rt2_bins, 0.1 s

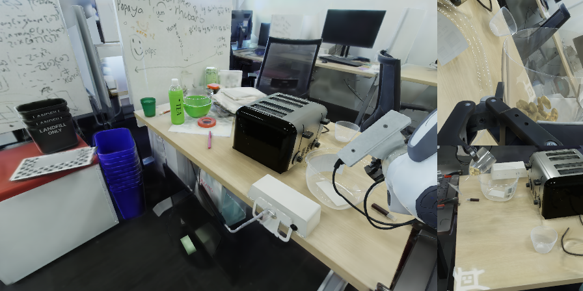R 330 -121 181, 33 -90 -29, -38 -41 83, 80. Camera 263 514 468, 65 -54 -54, -63 -78 3

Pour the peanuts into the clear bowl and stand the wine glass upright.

0 128 128 128 128 128 128 142
